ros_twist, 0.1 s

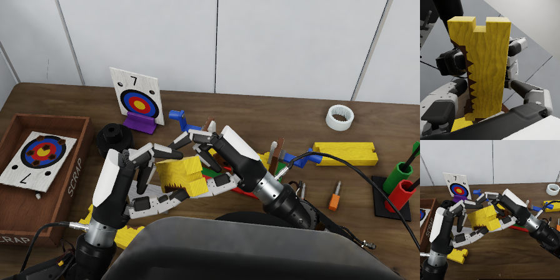R 351 85 274, -38 93 1, 72 29 63, 60, tips -5 100 187, -5 178 181, -14 122 115, -33 124 111, -52 128 109. L 322 82 304, 13 -98 11, 59 17 79, 47, tips 10 108 183, 8 174 178, 17 123 114, 36 124 110, 55 128 108. Camera -3 21 815, 61 2 -79, 4 -100 0

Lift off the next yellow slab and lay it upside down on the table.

right_twist: {linear: {x: 0.000, y: 0.000, z: 0.000}, angular: {x: 0.00, y: 0.00, z: 0.00}}
right_gripper: {position: 0.068}
right_thumb: {thumb_x: 0.000, thumb_y: 0.000, thumb_z: 0.000}
right_index: {index_x: 0.000, index_y: 0.000, index_z: 0.000}
right_middle: {middle_x: 0.000, middle_y: 0.000, middle_z: 0.000}
right_ring: {ring_x: 0.000, ring_y: 0.000, ring_z: 0.000}
right_little: {little_x: 0.000, little_y: 0.000, little_z: 0.000}
left_twist: {linear: {x: 0.000, y: 0.000, z: 0.000}, angular: {x: 0.00, y: 0.00, z: 0.00}}
left_gripper: {position: 0.025}
left_thumb: {thumb_x: 0.000, thumb_y: 0.000, thumb_z: 0.000}
left_index: {index_x: 0.000, index_y: 0.000, index_z: 0.000}
left_middle: {middle_x: 0.000, middle_y: 0.000, middle_z: 0.000}
left_ring: {ring_x: 0.000, ring_y: 0.000, ring_z: 0.000}
left_little: {little_x: 0.000, little_y: 0.000, little_z: 0.000}
